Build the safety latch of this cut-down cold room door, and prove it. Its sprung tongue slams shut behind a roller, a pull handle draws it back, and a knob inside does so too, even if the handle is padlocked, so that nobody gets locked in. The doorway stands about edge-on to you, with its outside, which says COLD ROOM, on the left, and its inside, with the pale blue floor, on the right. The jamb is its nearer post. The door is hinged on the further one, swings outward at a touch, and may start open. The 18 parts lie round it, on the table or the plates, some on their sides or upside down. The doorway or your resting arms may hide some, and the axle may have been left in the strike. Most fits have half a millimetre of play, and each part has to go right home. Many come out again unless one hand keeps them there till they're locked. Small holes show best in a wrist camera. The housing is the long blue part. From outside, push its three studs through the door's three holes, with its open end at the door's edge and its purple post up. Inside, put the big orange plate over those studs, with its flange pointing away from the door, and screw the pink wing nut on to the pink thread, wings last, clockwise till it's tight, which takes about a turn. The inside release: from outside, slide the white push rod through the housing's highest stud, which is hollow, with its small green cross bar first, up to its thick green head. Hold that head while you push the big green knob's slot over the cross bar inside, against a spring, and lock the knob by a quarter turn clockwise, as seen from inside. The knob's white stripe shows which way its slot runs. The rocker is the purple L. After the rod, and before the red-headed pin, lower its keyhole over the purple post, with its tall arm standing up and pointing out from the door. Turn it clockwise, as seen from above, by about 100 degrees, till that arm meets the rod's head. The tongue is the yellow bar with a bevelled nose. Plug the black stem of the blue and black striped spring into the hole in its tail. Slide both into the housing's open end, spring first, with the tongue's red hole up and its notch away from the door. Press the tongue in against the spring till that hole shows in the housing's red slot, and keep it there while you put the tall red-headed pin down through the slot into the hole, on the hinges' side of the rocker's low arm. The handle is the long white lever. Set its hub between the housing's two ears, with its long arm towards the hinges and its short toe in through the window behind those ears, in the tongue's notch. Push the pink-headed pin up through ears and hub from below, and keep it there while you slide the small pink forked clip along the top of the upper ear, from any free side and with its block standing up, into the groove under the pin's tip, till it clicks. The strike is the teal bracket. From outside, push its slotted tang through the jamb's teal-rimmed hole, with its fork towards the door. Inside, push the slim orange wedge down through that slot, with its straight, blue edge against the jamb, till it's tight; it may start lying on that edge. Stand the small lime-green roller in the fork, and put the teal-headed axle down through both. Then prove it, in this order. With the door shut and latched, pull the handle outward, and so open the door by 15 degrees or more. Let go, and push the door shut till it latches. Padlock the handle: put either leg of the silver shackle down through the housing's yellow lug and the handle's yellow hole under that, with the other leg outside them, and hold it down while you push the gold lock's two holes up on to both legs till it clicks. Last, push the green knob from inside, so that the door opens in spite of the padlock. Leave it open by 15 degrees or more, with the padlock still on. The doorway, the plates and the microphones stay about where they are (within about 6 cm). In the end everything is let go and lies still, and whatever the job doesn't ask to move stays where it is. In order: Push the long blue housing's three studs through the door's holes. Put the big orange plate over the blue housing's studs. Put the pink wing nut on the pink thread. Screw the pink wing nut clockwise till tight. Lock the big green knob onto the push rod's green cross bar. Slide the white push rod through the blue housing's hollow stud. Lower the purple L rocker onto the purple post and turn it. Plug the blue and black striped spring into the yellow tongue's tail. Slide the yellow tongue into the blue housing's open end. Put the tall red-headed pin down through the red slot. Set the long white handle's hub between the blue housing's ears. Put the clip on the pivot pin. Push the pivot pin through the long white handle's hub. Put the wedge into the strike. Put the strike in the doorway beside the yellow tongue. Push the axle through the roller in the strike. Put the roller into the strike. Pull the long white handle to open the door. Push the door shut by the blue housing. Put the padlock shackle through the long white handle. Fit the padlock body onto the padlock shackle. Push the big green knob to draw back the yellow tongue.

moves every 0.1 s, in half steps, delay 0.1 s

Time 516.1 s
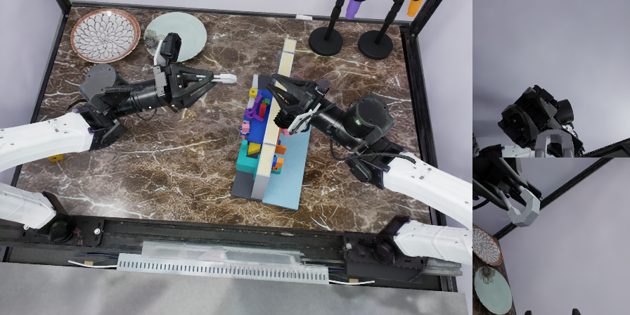C567 R522646352416487553539418541022 L496643349596479516483405474024

R475478433481470523500 L453478402528522491490
R477478435481470521500 L453482404526522493490
R477478433479470521500 L453484402528524493490
R477474433479470521500 L453484404528524493490
